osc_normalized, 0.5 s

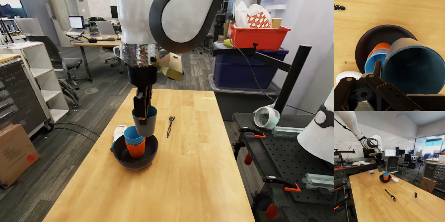R 578 50 226, 2 -3 -100, -9 100 -3, 77. Camera 458 451 507, 11 -84 -54, -99 -13 0

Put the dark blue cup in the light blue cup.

[0.170, -0.161, -0.001, -0.003, -0.005, -0.093, 0.16]
